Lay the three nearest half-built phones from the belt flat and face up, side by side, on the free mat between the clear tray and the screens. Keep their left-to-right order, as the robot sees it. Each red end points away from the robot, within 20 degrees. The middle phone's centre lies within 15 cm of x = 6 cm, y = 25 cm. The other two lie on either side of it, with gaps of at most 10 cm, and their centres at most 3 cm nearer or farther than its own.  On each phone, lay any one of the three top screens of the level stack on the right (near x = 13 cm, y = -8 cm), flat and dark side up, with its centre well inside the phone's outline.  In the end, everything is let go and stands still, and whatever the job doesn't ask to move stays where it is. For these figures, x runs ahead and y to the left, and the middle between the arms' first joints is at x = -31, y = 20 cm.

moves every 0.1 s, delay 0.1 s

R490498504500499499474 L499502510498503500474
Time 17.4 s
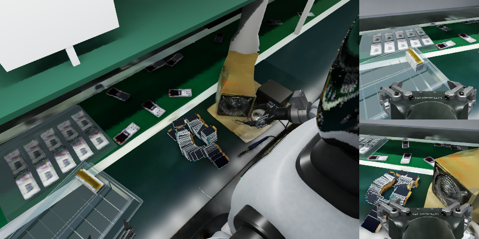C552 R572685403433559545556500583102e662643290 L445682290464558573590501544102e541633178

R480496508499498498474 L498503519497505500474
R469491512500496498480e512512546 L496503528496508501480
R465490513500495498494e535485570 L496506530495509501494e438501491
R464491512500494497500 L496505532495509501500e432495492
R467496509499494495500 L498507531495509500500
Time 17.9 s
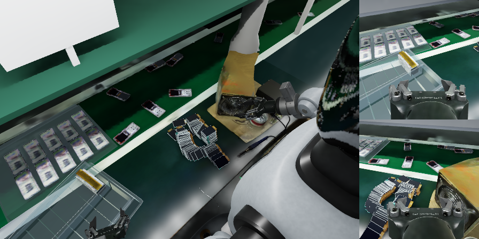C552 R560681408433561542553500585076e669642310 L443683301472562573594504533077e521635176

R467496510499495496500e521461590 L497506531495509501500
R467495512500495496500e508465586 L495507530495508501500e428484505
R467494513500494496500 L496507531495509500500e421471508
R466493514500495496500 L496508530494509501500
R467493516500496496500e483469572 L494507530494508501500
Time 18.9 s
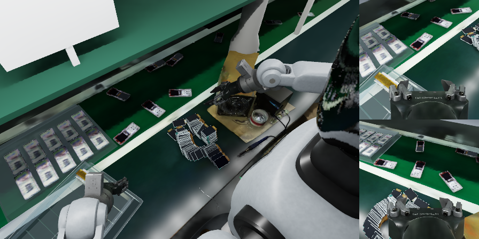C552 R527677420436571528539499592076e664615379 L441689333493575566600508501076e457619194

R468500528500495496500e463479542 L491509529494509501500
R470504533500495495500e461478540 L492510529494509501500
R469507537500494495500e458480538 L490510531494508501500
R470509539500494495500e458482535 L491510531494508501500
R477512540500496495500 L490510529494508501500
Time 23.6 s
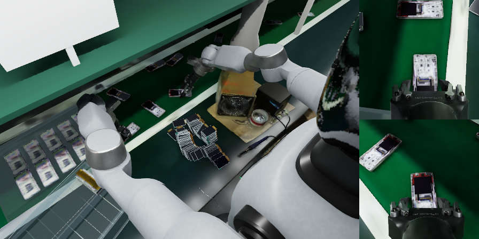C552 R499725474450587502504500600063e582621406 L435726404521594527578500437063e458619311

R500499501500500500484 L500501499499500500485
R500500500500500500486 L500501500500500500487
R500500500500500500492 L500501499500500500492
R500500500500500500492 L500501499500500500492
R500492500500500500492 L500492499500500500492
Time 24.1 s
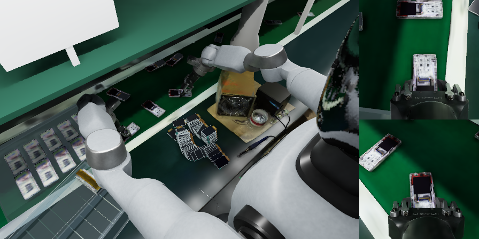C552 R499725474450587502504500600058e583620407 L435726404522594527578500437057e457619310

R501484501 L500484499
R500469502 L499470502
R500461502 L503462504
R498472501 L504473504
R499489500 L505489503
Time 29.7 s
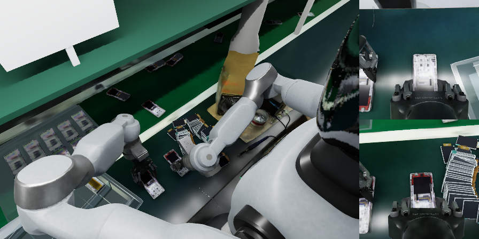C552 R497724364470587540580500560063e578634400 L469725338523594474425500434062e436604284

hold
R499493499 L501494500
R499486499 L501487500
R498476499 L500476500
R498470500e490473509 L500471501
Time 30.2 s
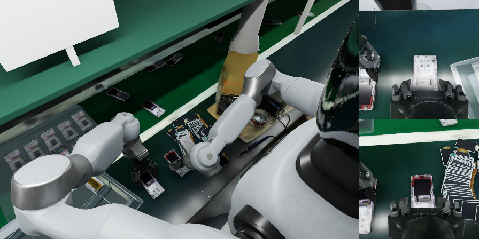C552 R497720364470587540580500560068e576631401 L469721338523594474425500434067e436602283

R498467500e488467510 L500468502
R496466501 L501469501
R498480499 L501481500
R498492499e497491502 L501494500
Re498495501
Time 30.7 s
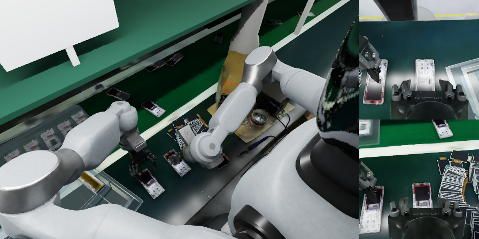C552 R496708365470586540580500560068e573621404 L469709339523594475425501434067e434594281

hold
R499499498
R499499498
hold
hold
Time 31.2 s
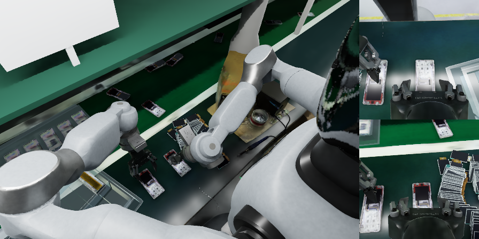C552 R496708364470586540580500560068e573620404 L469709339523594475425501434067e434594280

hold
R497500510499499499507 L497494497
R494499520499498499507 L494489495501500501500
R491497535499499499505e513476510 L490483494502500502500
R490498539499498499500e513474510 L491480493503501503500
R489497542501498499500 L491480494503501503500e497478486
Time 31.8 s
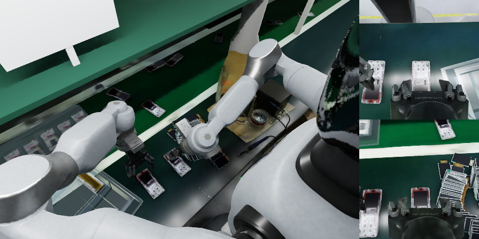C552 R493708371470588536577501563074e576615407 L467705336521595476425500434067e433591276

R492499540500498498500 L492481493503501502500e498478486
R491498539499498498500 L491481491503500502500
R490497540499499499500 L491483490502500502500
R489497539499499499500 L490485489502501502500
R490498539499498499500 L489486486503501503500
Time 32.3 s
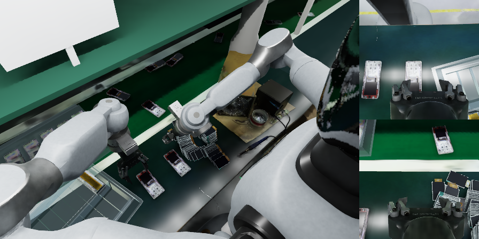C552 R488707388470590533574500568074e582608410 L462696332518596480425500434067e431583267

R490497539499499499500 L489487485503500503500
R491498540499499498500 L491489485503500502500e500486477
R490498540499498499500 L489491483503501502500e500487476
R491498540499499499500e506502501 L489492483502501502500
R492500540499499499500e504505500 L491494482502500502500
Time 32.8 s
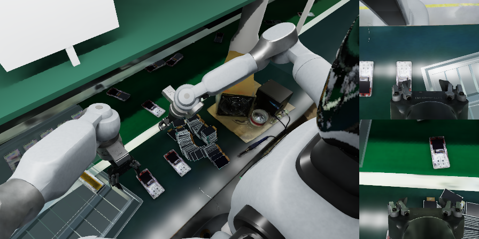C552 R483706405471591529570500571074e585604411 L456690324513598485425500434067e431579254

R490504539499498499500 L489495481503501503500
R493506538499498498500 L490495481503501503500
R492508537499498498500 L492496482502501502500
R491510536499498498500 L491496482502500502500e504497474
R493511534499499498500 L490497483502500502500e505497475
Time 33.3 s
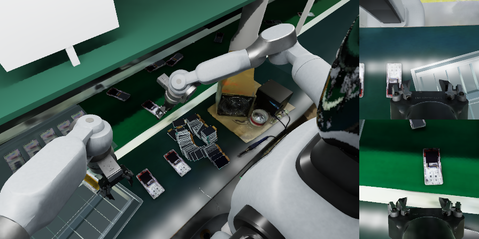C552 R478709422472593525566500575074e583605410 L451688315509599489425500434067e432579240

R497508522 L495497490
R499509517500499499500e489493498 L496498492501501501500
R498510514e487491498 L495498492
R498507518500499498500 L495498491502500501500
R498506516 L496498494
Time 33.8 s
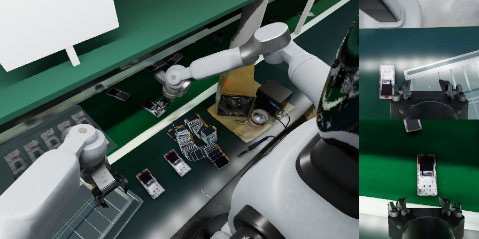C552 R475713431472593523564500577074e578603409 L447687309507599491425499434067e433579232

R498505513 L497498495e503494494
R500506509e490491498 L497499497e502491497
R501506506500499499500e489488498 L497499497
R500502509 L498499498501501501500
R500502509 L498498498
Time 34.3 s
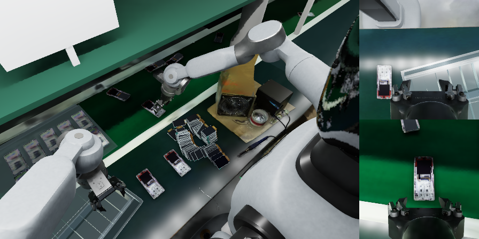C552 R474715435473594522563500577074e573601408 L446687306506600492425500434067e434578228

R500504507 L499499497
R501504505499499499500e490491497 L498499498
R502504503e491491498 L498499499e501494500
R501499506 Le501494501
R500499503
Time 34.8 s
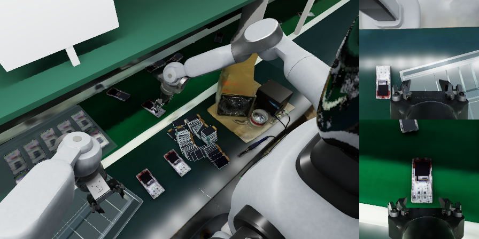C552 R474716437474594521563500578074e570599408 L446687305506600493425500434067e435578226

hold
hold
R495503505
R489506509
R482512513
R478516517
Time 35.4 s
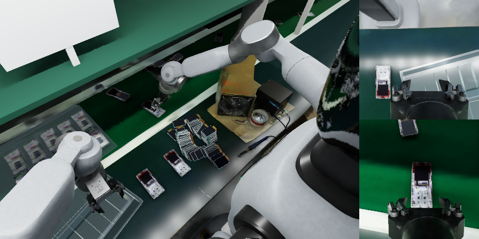C552 R470717440473594521563500578074e567600406 L445687305506600493425500434067e435577226

R483516515
R490514512
R496514508e484508490
R497514505e486507491
R500509504501500499492
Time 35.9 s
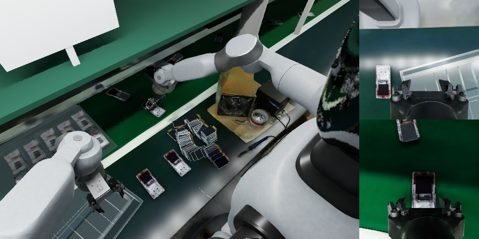C552 R463723445473594521563501578074e556607400 L445687305506600493425500434067e435577226

R502504501501501500492
R502502500500500500484
R501502498499500500484
R502501501500500499484
R502501500500500499485
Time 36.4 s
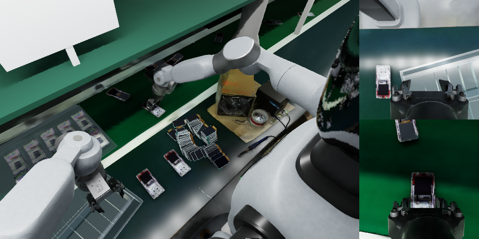C552 R463724446473594522563500578057e555608399 L445687305506600493425500434067e435577227

R501501499500500500487
R501501499500500500492
R501501499499500500492
R501493499499500500492
R501485500
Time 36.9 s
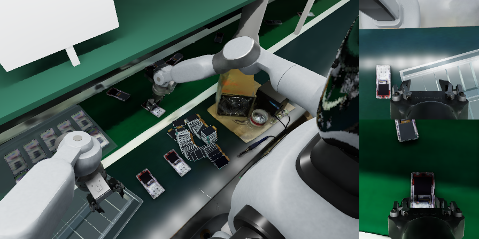C552 R463724445473594522563500578057e555607400 L445687305506600493425500434067e435577227

R499470501
R497459502
R496471502
R497488501
hold
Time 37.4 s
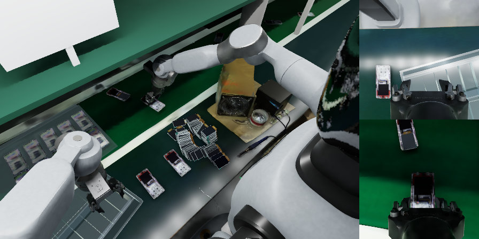C552 R463713446473594521563500578057e558599402 L445687305506600493425500434067e435577227

hold
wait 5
R502495489
R504490479500501500490
R503487468
R503486464500501500490
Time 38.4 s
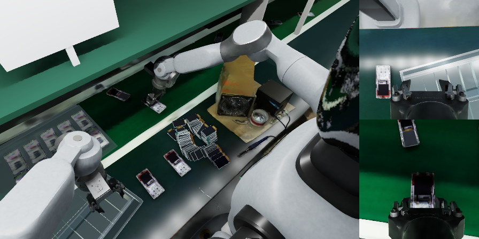C552 R465711441474594522564500577057e561597404 L445687305506600493425500434067e435577227

R505487461
R502491473
R503494474
R506496471500501501490
R506495461
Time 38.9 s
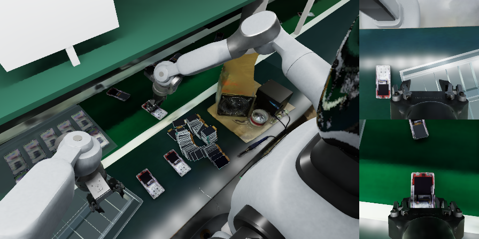C552 R468707426475594523565499576057e565592406 L445687305506600493425500434067e435577227

R503497472500500500490
R503498473
R504499469500501500490
R506500459
R503499474500500500490e507512503
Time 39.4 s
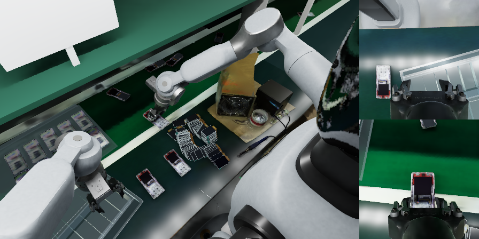C552 R471706411475594523567499574057e567591407 L445687305506600493425500434067e435577227

R503499474500501501490e508517503
R506501468
R507502458
R504501471499500500490
R503501471e500517500
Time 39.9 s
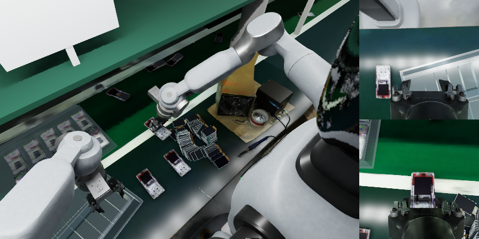C552 R474706397475594524568500573057e569595407 L445687305506600493425500434067e435577227

R505501468500501500490e501521499
R507502457
R504501471
R502500471499500500490e496515497
R505501468e495519496
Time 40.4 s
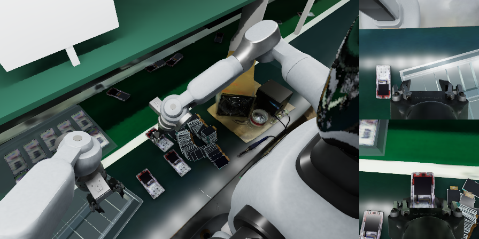C552 R476706384476594524569499572057e568601407 L445687305506600493425500434067e435577227

R506502457499501500490
R503501470
R503501471
R505503468
R506505458499500500490
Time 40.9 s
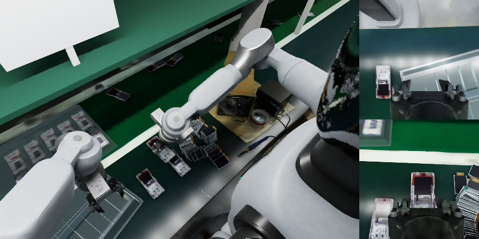C552 R479707370476594525571499570057e564606404 L445687305506600493425500434067e435577227

R504504472
R504511476
R505519475500501500490
R506519475
R504524485500501500490
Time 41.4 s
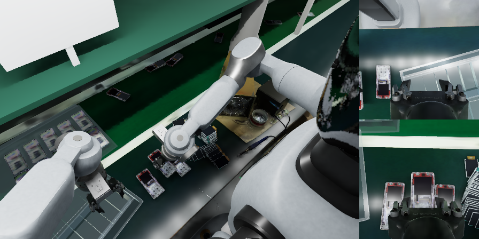C552 R481712356477594524572500569057e558611401 L445687305506600493425500434067e435577227

R501531492
R503528493
R501517496
R498510499
R500508499500500500514
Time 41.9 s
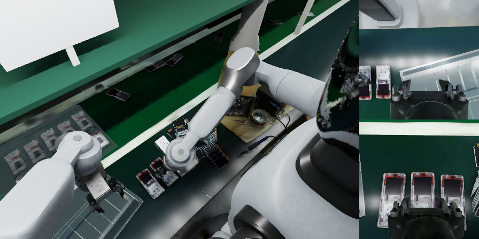C552 R482722353477594525573500568057e556618398 L445687305506600493425500434067e435577227

R500505499500500500511
R499502499500500500508
hold
R499494499
R499487499
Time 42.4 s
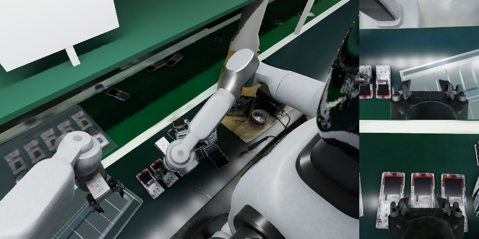C552 R482723353477594525573500568067e556618397 L445687305506600493425500434067e435577227

R498476499
R498470500
R498467500e503486506
R498467500
R499480499
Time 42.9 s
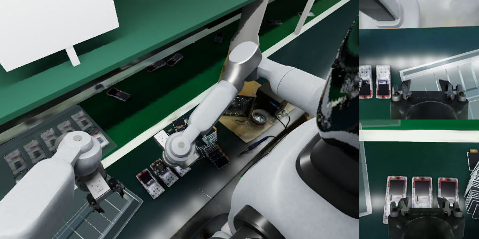C552 R483711352477594525573500568067e557613399 L445687305506600493425500434067e435577227

R498492500
hold
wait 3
R505500505500496499492
R510500510500493498492
R518500518500488496486
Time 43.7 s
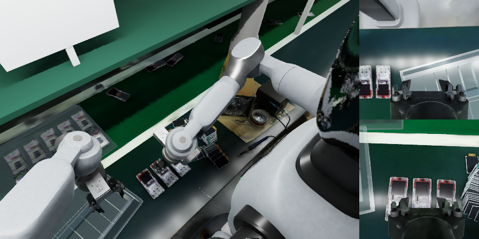C552 R483708353477594524570500571063e559610401 L445687305506600493425500434067e435577227

R523500522500483495491
R526500526500482495494
R526500526500482496500
R526500526500482495500
R527500526500482495500
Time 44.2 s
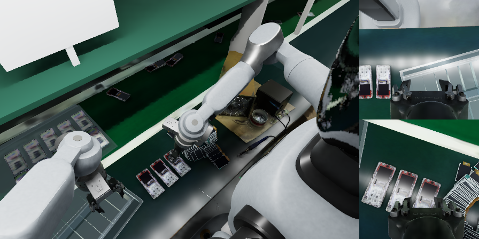C552 R495708364478596516545496589052e574602408 L445687305506600493425500434067e435577227

R525499526500482495500
R526500526500482495500
R525500526500482495500
R527501526500482495500e520471502
R526500527500482495500e503449497
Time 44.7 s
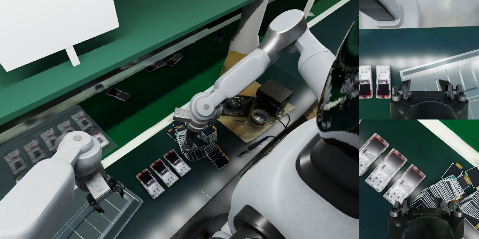C552 R507708375483598508511494599052e588592412 L445687305506600493425500434067e435577227

R527499530501482495500
R526499532502482494500
R527501529501482494500e494460491
R526500530501482495500
R526500529501483495500
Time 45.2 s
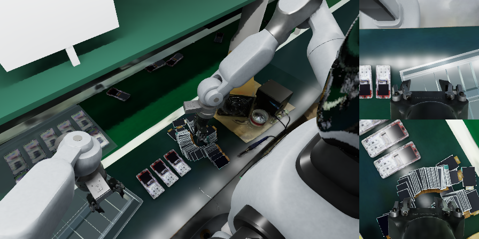C552 R520709388490599502477496597052e588571409 L445687305506600493425500434067e435577227

R515500518501491497500e491479492
R512501515500491497500e484478490
R514502515500487497500
R515503520501489497500
R509502511501494498500e482484490
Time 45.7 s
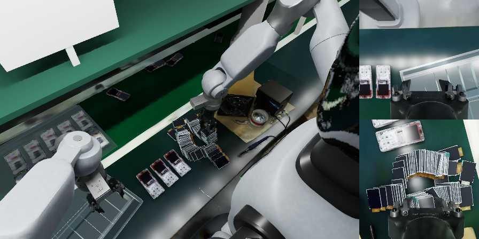C552 R529709396495600500456498590052e585562406 L445687305506600493425500434067e435577227

R505503508501495498500e476484488
R506504509501494498500
R507505509500494498500
R505504507500495499500e485494493
R504504505501496499500e483494492
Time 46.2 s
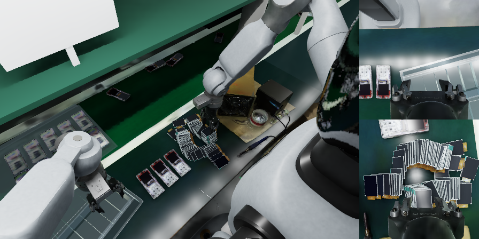C552 R532711400498600499447499585052e579558403 L445687305506600493425500434067e435577227

R505503506501496498500
R503503505500496499500
R503504505500496499500
R504504503500497499500
R502502501
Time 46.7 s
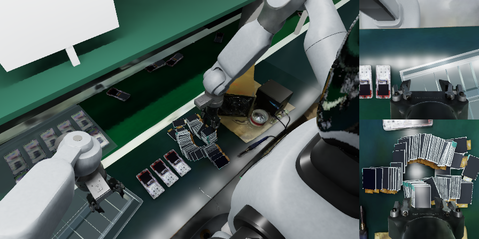C552 R534712402500600500442500582052e575557401 L445687305506600493425500434067e435577227

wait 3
R500503500
R500506501
R501507501
R501506501
R500505500
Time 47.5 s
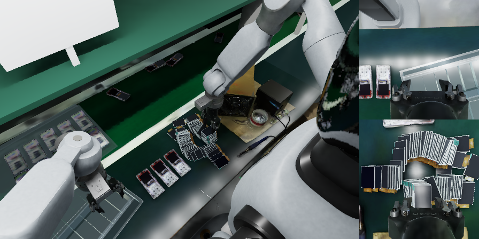C552 R534715402500600500441500581052e574559401 L445687305506600493425500434067e435577227

R500505500
R500504500
hold
hold
hold
